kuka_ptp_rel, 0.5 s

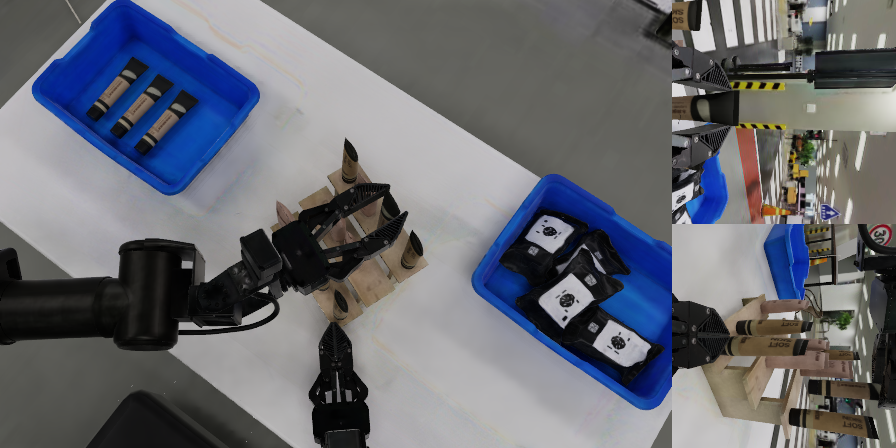R joints 16 -20 16 -98 -9 -9 21, 416 -75 57, 76 63 -19, 64 -77 0, 0. L joints -25 22 -51 -105 30 10 30, 568 -55 250, 92 -39 -1, -39 -92 0, 37. Camera 309 -149 1027, 24 17 -96, 58 -81 0

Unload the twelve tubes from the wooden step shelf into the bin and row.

R: PTP_REL {A1 -0.02, A2 0.01, A3 0.01, A4 0.06, A5 0.01, A6 -0.04, A7 0.01}
L: PTP_REL {A1 -1.59, A2 7.51, A3 10.54, A4 -24.76, A5 18.37, A6 23.65, A7 11.13}
L: GRIP(26.2)
